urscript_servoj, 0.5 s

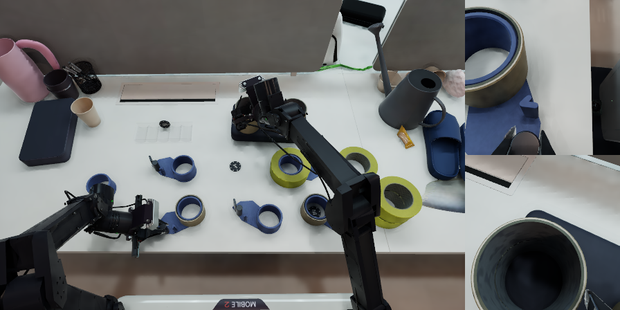R joints 25 131 122 -34 1 -1, 573 -47 146, 65 29 -70, 41 -91 0, 87. L joints 11 91 42 -46 50 98, 239 215 42, 8 -77 -64, -99 -10 1, 19. Camera -8 -1 849, 51 2 -86, 0 -100 -2
servoj([0.4350, 2.2855, 2.1329, -0.5854, 0.0233, -0.0090]) # right
rq_move(2) # right
servoj([0.1908, 1.5847, 0.7388, -0.7976, 0.8798, 1.7191]) # left
rq_move(201) # left

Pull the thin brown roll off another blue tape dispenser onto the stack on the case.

servoj([0.5749, 1.7943, 1.3916, -0.3202, 0.0258, -0.0100]) # right
rq_move(0) # right
rq_move(237) # left
